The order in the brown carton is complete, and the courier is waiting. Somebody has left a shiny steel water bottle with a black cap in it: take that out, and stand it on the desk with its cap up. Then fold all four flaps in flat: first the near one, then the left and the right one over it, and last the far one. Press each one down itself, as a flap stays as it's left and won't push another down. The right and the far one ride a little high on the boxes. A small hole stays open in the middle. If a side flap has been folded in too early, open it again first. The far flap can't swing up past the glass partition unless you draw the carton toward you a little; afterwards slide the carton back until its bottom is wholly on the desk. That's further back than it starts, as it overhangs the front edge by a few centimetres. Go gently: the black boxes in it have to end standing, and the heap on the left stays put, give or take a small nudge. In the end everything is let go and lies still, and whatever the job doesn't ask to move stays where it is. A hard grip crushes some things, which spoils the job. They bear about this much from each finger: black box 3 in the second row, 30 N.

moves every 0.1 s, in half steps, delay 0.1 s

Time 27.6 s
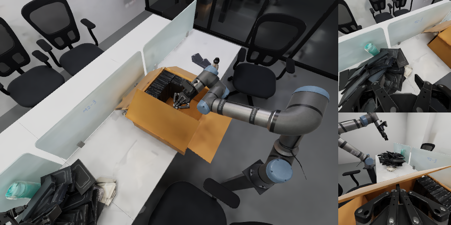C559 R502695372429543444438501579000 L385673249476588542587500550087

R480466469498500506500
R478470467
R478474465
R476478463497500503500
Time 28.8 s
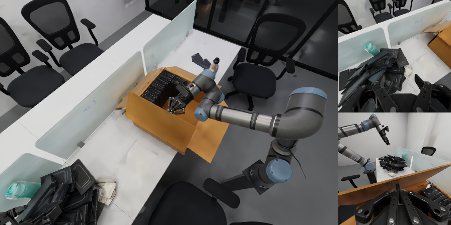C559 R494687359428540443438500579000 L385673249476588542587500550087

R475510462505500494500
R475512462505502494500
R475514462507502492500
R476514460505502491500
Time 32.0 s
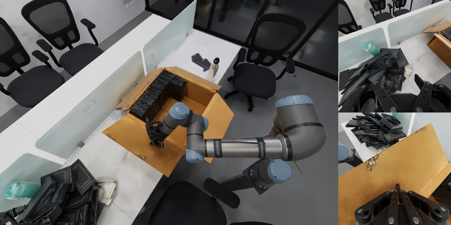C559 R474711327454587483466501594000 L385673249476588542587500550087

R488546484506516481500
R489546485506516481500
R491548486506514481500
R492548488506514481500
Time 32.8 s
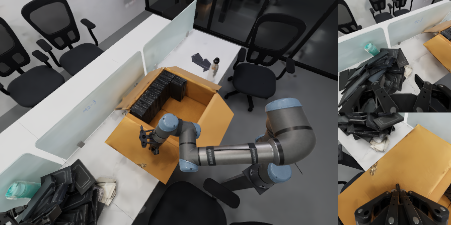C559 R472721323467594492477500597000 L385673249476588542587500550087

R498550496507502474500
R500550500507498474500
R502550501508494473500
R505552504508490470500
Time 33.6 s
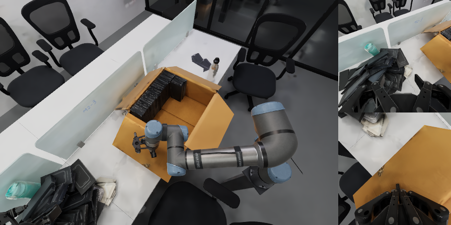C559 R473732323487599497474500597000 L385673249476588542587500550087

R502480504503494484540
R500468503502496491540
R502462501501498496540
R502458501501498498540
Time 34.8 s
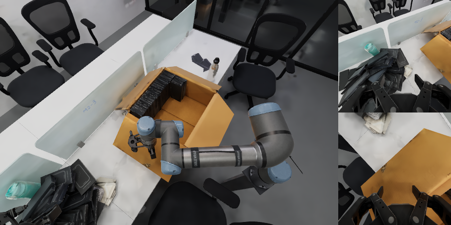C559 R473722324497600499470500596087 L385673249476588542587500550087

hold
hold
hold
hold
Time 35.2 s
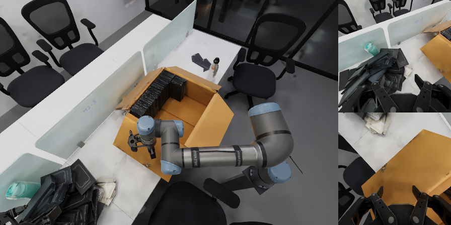C559 R473721324497600499470500595087 L385673249476588542587500550087

hold
hold
hold
hold
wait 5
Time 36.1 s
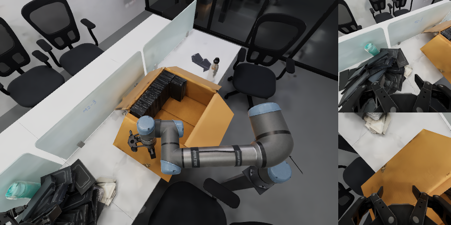C559 R473722324497600499470500596087 L385673249476588542587500550087

hold
R559474557500520494500
R676432655499558486500
R671432651499556486500
R713420669499568483500
R659442619499550489500
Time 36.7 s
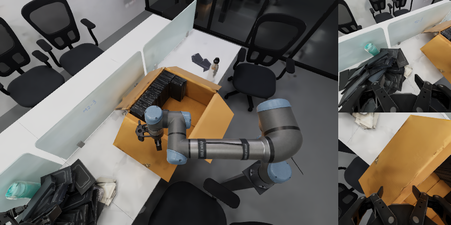C559 R486717336501600499486501599087 L385673249476588542587500550087

R613462578499534492500
R565476544500520497500
R532488521498510499500
R516492509
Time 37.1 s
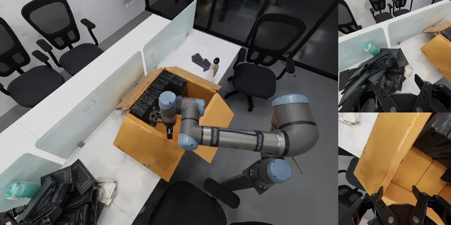C559 R502712348505600498502502600087 L385673249476588542587500550087

R507494504
R504496501
hold
hold
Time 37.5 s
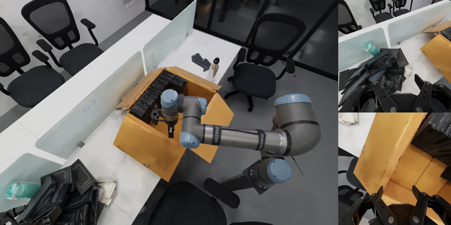C559 R504711349505600498504502600087 L385673249476588542587500550087

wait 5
R520506528501508498500
R581520595501530493500
R666540675500558484500
R656534661499556486500
R718546694497572482500
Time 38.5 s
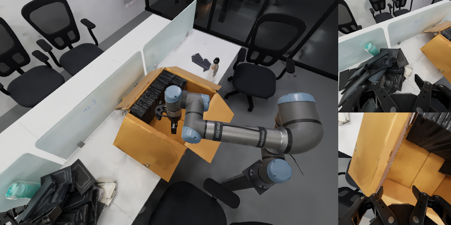C559 R511713358507600497514502599087 L385673249476588542587500550087

R671534642498556487500
R702538646498562485500
R682534620496556486500
R640526586498542490500
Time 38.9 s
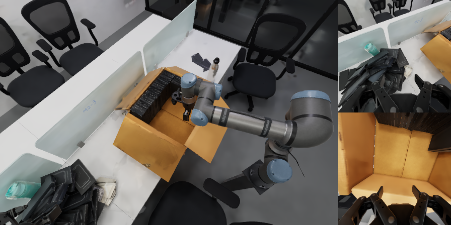C559 R534718378512599494539501592087 L385673249476588542587500550087

R596516555498528493500
R554508529498516496500
R528504514500508497500
R515502508
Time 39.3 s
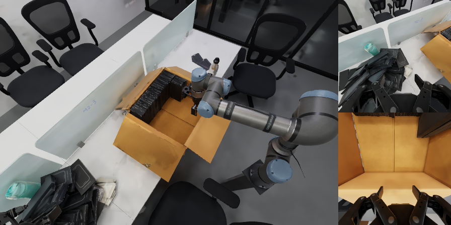C559 R547720386515599491552500586087 L385673249476588542587500550087

R509500502
R504500501
hold
hold
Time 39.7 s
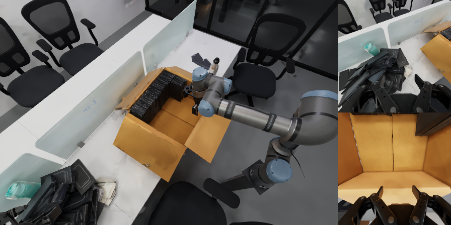C559 R549721387515598491553500585087 L385673249476588542587500550087

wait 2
R500510500
R501522498
R501532498
R503540497
R503544497
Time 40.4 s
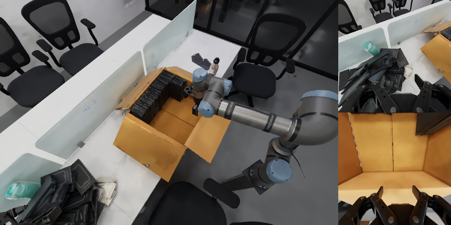C559 R549722387515598491553500585087 L385673249476588542587500550087

R504546498
R504548498
R504548498
R504550498
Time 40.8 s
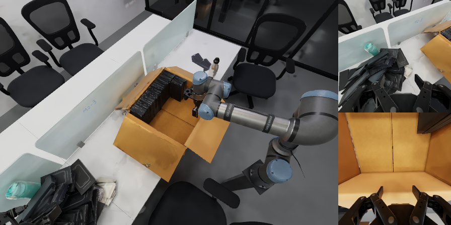C559 R550727387515598491553500585087 L385673249476588542587500550087

R504550498
R507544495
R511536494
R516524490
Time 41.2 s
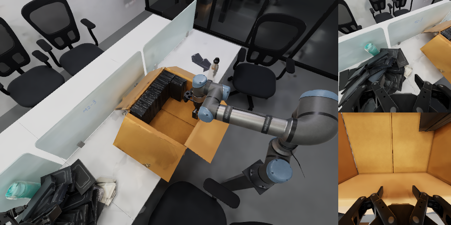C559 R550733386515598491553500585087 L385673249476588542587500550087

R519514487
R522504487
R523498486
R526494483
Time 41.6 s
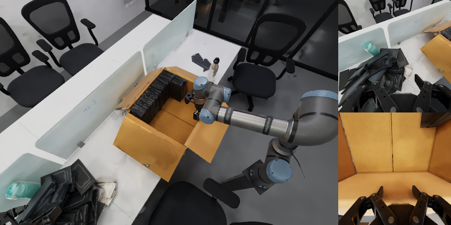C559 R553735385515598491553500585087 L385673249476588542587500550087

R527492481
R531492480
R533492478
R533492478
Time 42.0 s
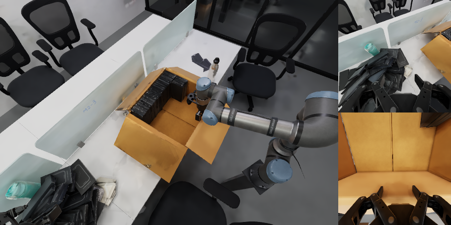C559 R556734383515599491553500585087 L385673249476588542587500550087

R533492478
R533492478
R533492478
R533492478
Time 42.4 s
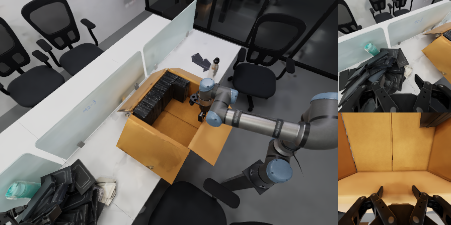C559 R559733381515599491553500585087 L385673249476588542587500550087

R533492478
R534492477
R534492477
R516492488
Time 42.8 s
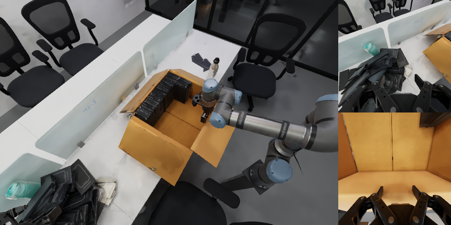C559 R563732378515599491553500585087 L385673249476588542587500550087

R500494500
R482490508
R471488515500500503500
R466480515503500505500
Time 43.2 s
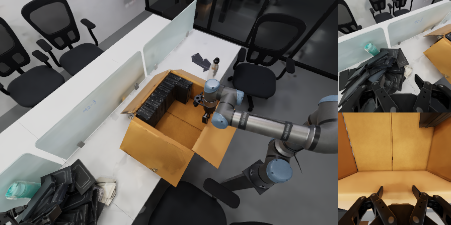C559 R564731378515598491553500585087 L385673249476588542587500550087

R467476513505500510500
R469468510508500512500
R471464506508500515500
R473458503510498516500
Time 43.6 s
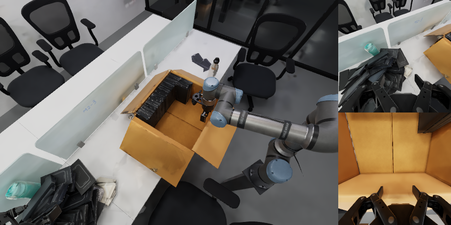C559 R561728379512599493553500585087 L385673249476588542587500550087

R473456500510498516500
R475456502510498516500
R476458500510500516500
R476458500510500516500
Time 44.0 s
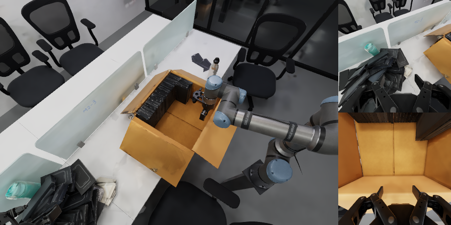C559 R558724380506600496553500585087 L385673249476588542587500550087

R476458500511500518500
R482468500508500512500
R487478499506500508500
R493488499503500505500
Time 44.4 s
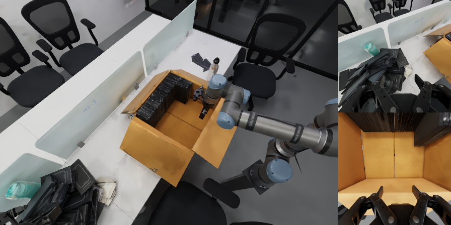C559 R555718380499600501553500585087 L385673249476588542587500550087

R496494499
R496498499
hold
hold
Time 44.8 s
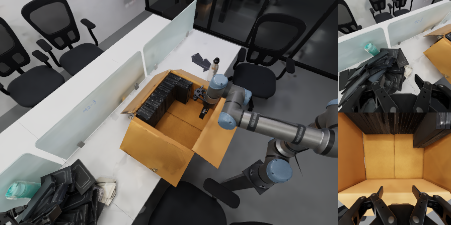C559 R555717380497600502553500585087 L385673249476588542587500550087

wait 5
R503500508499500502500
R510504525498502509500
R521506555494506522500
R537506591492510536500
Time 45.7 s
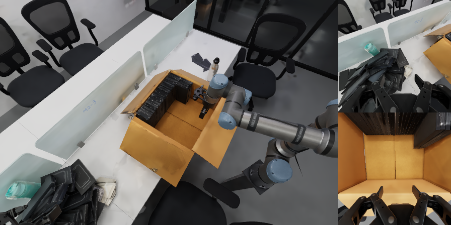C559 R555717380496600501553501585087 L385673249476588542587500550087

R561502628493512550500
R588494660500514564500
R620480685509514575500
R656464698522512581500
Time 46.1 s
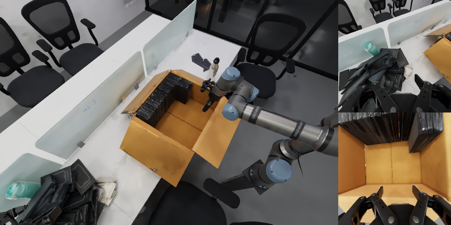C559 R561718394477597499556514582087 L385673249476588542587500550087

R633466654521510564500
R661452650532508563500
R689438640544508560500
R722424632556508560500
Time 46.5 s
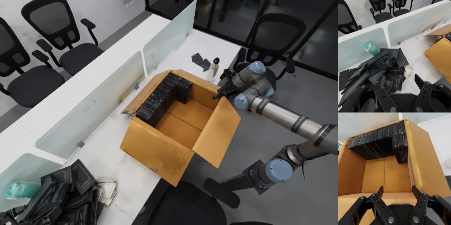C559 R575714413452587507554524581087 L385673249476588542587500550087

R685436599548506545500
R698432578554506539500
R699430555557506532500
R700430540558506527500
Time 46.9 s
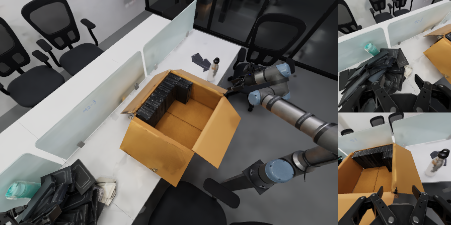C559 R601705429432569527551518584087 L385673249476588542587500550087

R684436524555506522500
R644450512545506516500
R595468504529504509500
R557482499517502505500
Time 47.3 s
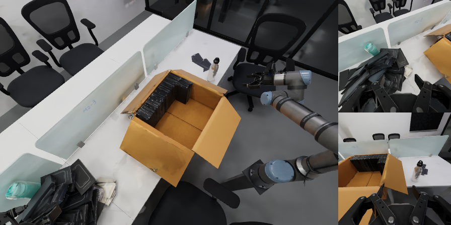C559 R621698432427555541552505585087 L385673249476588542587500550087

R530492500509502502500
R516498500
R508500499
R504500501
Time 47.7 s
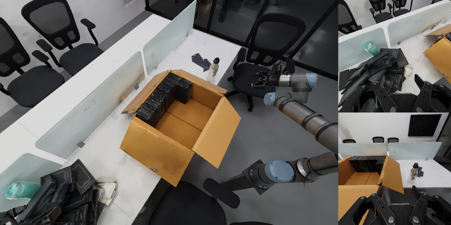C559 R627695432426550546553500585087 L385673249476588542587500550087

hold
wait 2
L500500503
L502504513500504500500
L507508528500508500500
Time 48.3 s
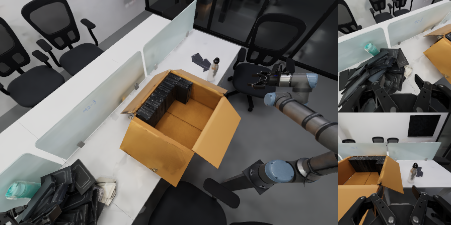C559 R628695433427550546553500585087 L385673249476588542587500550087

L513514549499512502500
L523520571499518502500
L534528594499524502500
L549534617499528502500
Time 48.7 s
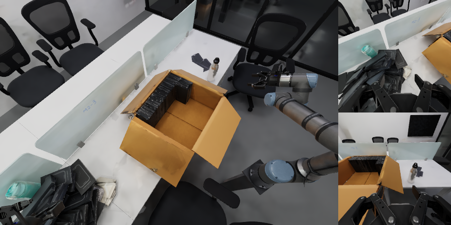C559 R628696433427550546553500585087 L386674254478588543589500545087

L568542637499534502500
L591550654499538502500
L617558670499540502500
L648566680500544503500
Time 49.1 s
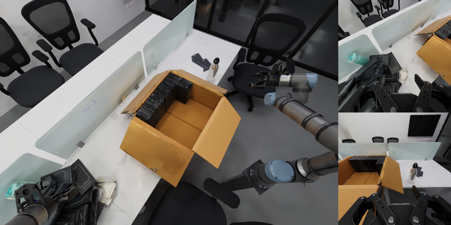C559 R628696433427550546553500585087 L393679270483588545594501533087

L681572685503546503500
L649558642502536501500
L677562637503536503500
L707568631504538501500
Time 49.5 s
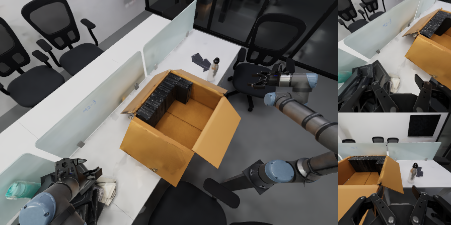C559 R628695433427550546553500585087 L409686289490587548598502517087

L671556602503530503500
L708564600504534501500
L742572591504538501500
L700560569503530500500
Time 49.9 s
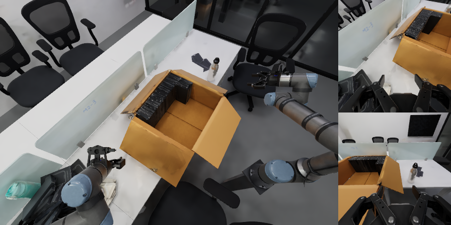C559 R628695433427550546553500585087 L434694305497587550600503502087

L738568560506534500500
L766574542507536498500
L717560529504528498500
L747568512505532497500
